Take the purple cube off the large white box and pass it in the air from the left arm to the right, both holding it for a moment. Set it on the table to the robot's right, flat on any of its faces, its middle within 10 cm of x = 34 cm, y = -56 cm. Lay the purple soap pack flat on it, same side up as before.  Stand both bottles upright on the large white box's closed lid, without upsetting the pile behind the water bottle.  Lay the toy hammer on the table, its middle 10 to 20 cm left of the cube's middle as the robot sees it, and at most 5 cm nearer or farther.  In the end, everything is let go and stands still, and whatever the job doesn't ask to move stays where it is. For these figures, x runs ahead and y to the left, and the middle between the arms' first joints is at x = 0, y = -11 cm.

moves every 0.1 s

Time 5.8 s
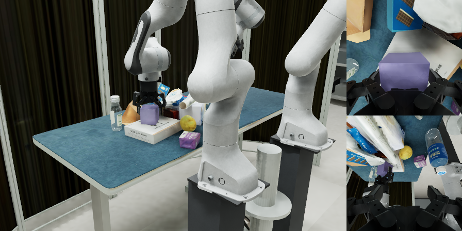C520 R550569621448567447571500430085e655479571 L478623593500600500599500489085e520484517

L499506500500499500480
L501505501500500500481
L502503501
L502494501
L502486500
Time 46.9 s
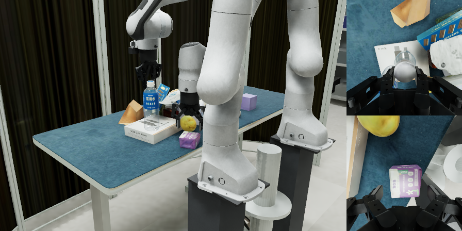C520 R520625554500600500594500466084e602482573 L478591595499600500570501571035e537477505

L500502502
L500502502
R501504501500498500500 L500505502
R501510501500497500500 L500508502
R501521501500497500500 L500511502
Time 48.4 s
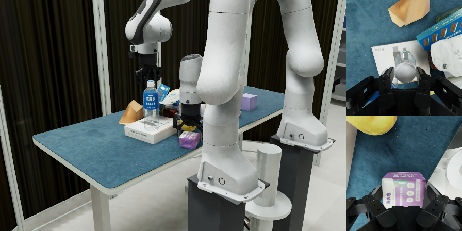C520 R522636556501600501595499468084e593487575 L478595596500600500571500570049e534478506

R494507496 L499500501500499500527
R495507497499500501476 L499494501500499500515
R496507497499500500476 L499488501
R498505498500500500479 L499476500
R499503499500500500494 L500466499
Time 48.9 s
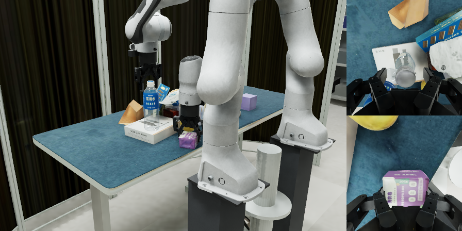C520 R520637555500600500595500468060e591488575 L477593597500600501571500570070e535478506

R501494499 L502457496
R501486499 L503451494
R501471499 L505448493499499499515
R501457500 L507448492500500499515
R503443500 L508455492500500499514
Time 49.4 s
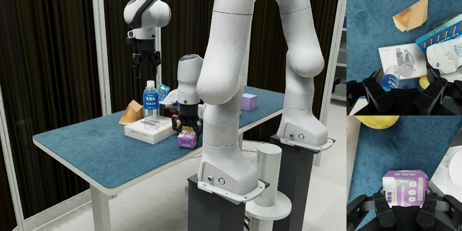C520 R519635554500600500595500468060e593487574 L475579598498600499570502572084e539477504

R505433502 L509462493
R508428505 L510474493
R511428506 L510483493501502497500
R517434513 L510489493501502497500
R522440518 L510491493501502497500
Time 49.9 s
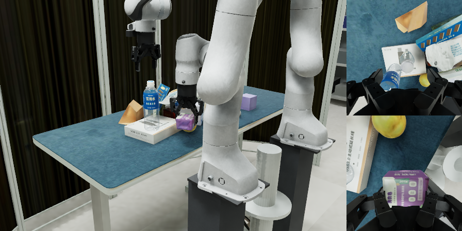C520 R518615555500600501595500467060e608480572 L475573598497600499569503572085e542477503

R529452528499501500500 L510491493501502497500
R536462535499502500500 L511491493501502497500
R542473541499503500500 L509491494
R546481544499503500500 L507493495
R547485544499503501500 L505496497
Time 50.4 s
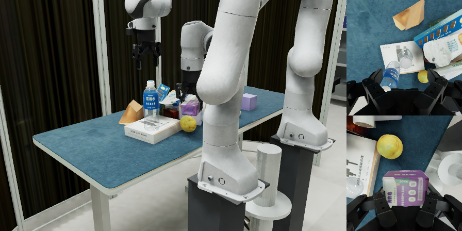C520 R524606568501600501593500464060e621477571 L477571597500600500571500571085e544477502

R547488542499503501500 L503500498
R546488541499504501500 L502504498
R545488540498504501500 L500505498
R544489539498503502500 L499504499
R543489539498503502500 L498502501
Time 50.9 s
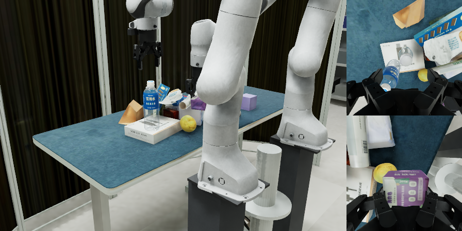C520 R535606584502600501591499458060e630476572 L478571595500600499571500571085e545477501

R544489538498503502500 L498500503
R543490537498503502500 L498500503
R544490536499503502500 L498500503
R544491536499503502500 L499500503
R544491536499503502500 L499500503
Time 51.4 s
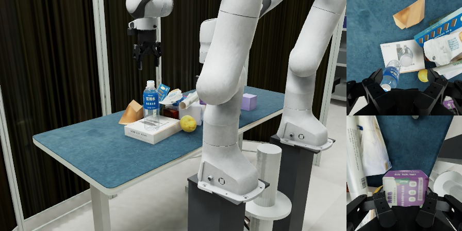C520 R545606599502600500588499453060e637476571 L478571596500600500570500571085e545477501

R544492537500503502500 L499500502
R544492537500502502500
R544493537501502502500
R544493536501502502500
R544493535501502502500
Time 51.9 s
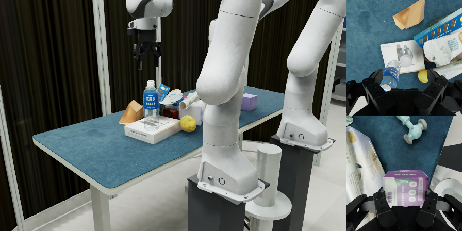C520 R556606615501600499585498447060e641476571 L478571596500600500570500571085e545477501

R543494534501502502500
R543494533501502502500
R542495532
R541495531501501502500
R540495531501502502500
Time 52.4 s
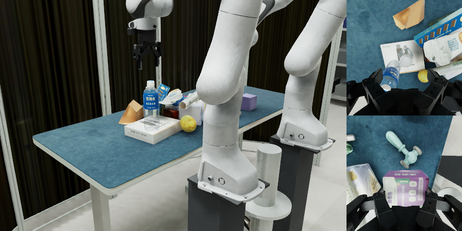C520 R568607630502600500582498443060e643476571 L478571596500600500570500571085e545477501

R539496531501502502500
R538496531500502503500
R537497531500501503500
R536497532500501502500
R535498534501502501500
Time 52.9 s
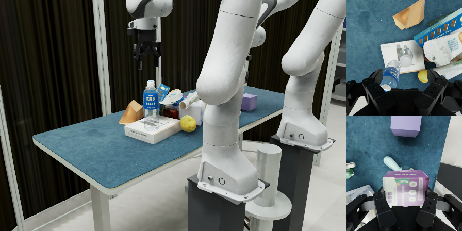C520 R580607643501600500578499438060e644477572 L478571596500600500570500571085e545477501

R533499535
R531501537500502501500
R531503538
R531504539499502500500
R531506539500502500500
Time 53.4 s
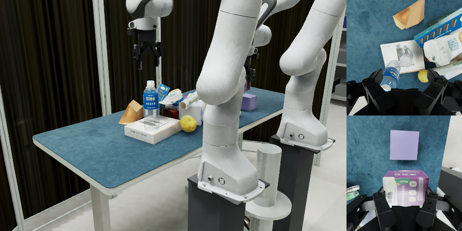C520 R592607657499600500575501434060e642476576 L478571596500600500570500571085e545477501

R529507536
R521506526500500499500
R518507521
R514506517499499500500
R513506516
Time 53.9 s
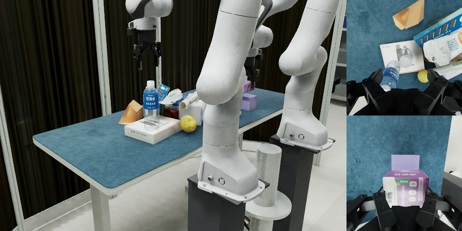C520 R599610668501600501573500431060e637476582 L478571596500600500571500571085e545477501

R512505514499499501500
R509503510
R506504507
R503504504499499503500
R502505502499499503500
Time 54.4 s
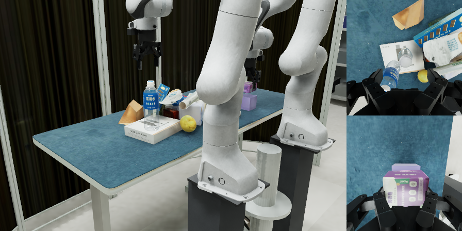C520 R603613672503600501572498431060e634477587 L478571596500600500571500571085e544477501

R501506502499499504500
R501506502499499504500
R501504501499499504500
R500502500498499503500
R499499499498499503500
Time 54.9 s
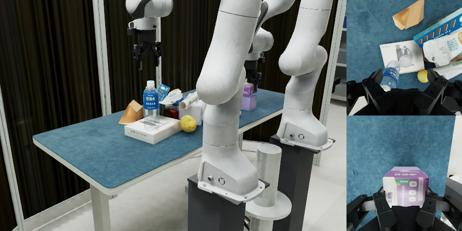C520 R604616673503600501572498431060e633477589 L478571596500600500571500571085e544477501

R497498498499499504500
R497497497499499504500
R497497496499499504500
R498497496499499503500
R498497497
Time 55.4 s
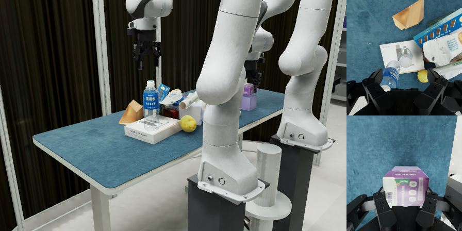C520 R604616674501600500573499431060e632477590 L478571596500600500571500571085e544477501

R498497497
R498497497
R498497497
R499497497
R499497497
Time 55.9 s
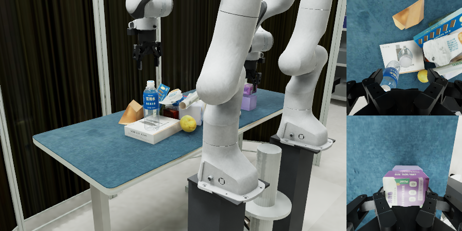C520 R604616673501600500573500432060e632477589 L478571596500600500571500571085e544477501

R500497497
R500497497
R500498497
R500498497
R501500497
R501501497
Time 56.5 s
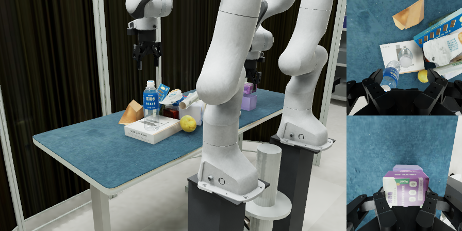C520 R603615673500600500573500432060e633477589 L478571596500600500571500571085e544477501

R501501498
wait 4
R500504501
R500508501
R500512501
R500515501
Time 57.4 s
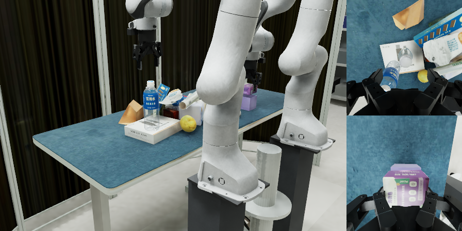C520 R604616672500600500573500431060e633477588 L478571596500600500571500571085e544477501

R500515502
R500514504
R500512505
R500511506
R500511507
